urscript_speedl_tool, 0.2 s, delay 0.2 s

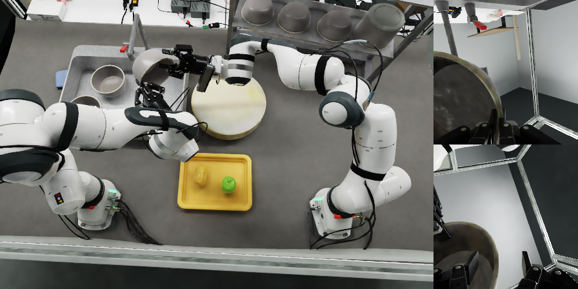R -187 791 631, -91 -40 -11, 35 -88 31, 60. L -282 857 575, -59 -12 80, -79 -12 -60, 8. Camera 1220, 1 94 35, 100 -1 0

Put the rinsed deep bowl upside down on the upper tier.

speedl(in_tool([0.002, -0.001, -0.001, 0.00, 0.00, 0.00]), a=5) # right
rq_move(84) # right
speedl(in_tool([-0.004, 0.002, 0.002, 0.01, 0.01, 0.00]), a=5) # left
rq_move(255) # left
